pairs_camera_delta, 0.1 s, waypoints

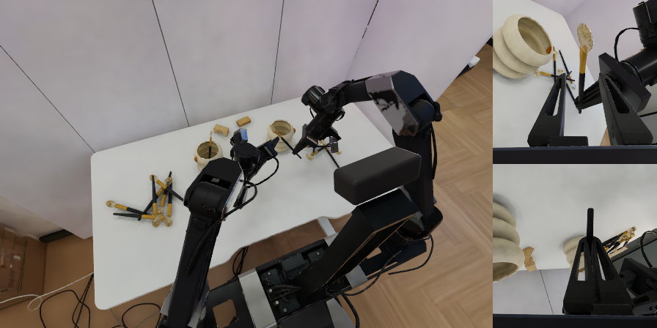R 170 -45 826, -51 66 56, -20 54 -82, 5. L 86 -73 785, 56 -60 57, 55 -24 -80, 35. Camera 802, 0 -55 -83

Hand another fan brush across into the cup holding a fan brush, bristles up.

R: position x=-1 y=+1 z=-1 rotation rx=+0.1 ry=+0.1 rz=-0.6 grip=-5 | L: position x=+1 y=-1 z=-1 rotation rx=+0.2 ry=+0.0 rz=-0.3 grip=+1
